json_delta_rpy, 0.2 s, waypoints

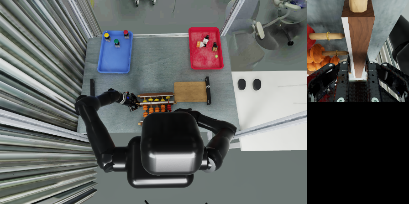R 234 -20 39, -7 55 -83, -100 -6 4, 27. L 364 135 27, -1 -63 -78, 99 8 -8, 21. Camera 8 14 1247, 30 2 -96, 1 -100 -2

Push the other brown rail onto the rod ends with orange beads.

{"right": {"position": {"x": 7.8, "y": 0.3, "z": 0.9}, "rotation": {"roll": 0.1, "pitch": -0.1, "yaw": -0.1}, "grip": 0.00}, "left": {"position": {"x": 0.0, "y": 0.1, "z": 0.0}, "grip": 0.00}}
